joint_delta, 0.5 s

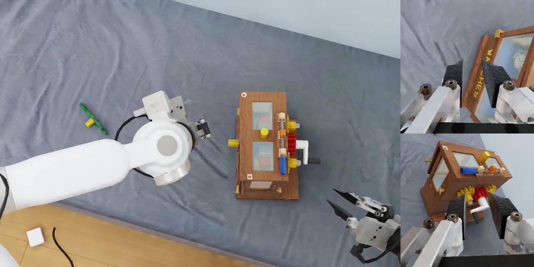R joints -23 16 -54 104 16 21 -5, 405 -126 261, 44 79 -42, 83 -19 52, 25. L joints 15 -38 44 -107 -130 -7 -57, 484 175 203, 45 -10 -89, 50 -80 34, 21. Camera 85 59 1417, 31 9 -95, 27 -96 0

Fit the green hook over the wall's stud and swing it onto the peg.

R500500500500500500500501 L546513509514580406504499
